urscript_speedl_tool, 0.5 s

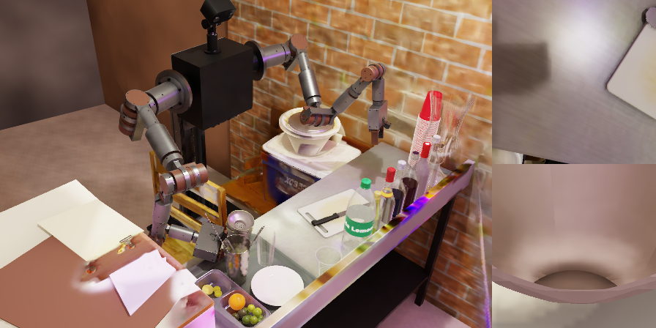R -35 1245 1277, 96 24 -13, -13 -1 -99, 67. L 543 1048 1720, 9 97 -22, -47 -15 -87, 72. Base. Camera 1283, 0 56 83, 100 0 0

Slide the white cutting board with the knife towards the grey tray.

speedl(in_tool([-0.002, 0.004, 0.003, -0.01, 0.01, 0.01]), a=5) # right
rq_move(0) # right
speedl(in_tool([0.000, 0.000, 0.000, 0.00, 0.00, 0.00]), a=5) # left
rq_move(0) # left
set_base([0.000, 0.000, 0.000])
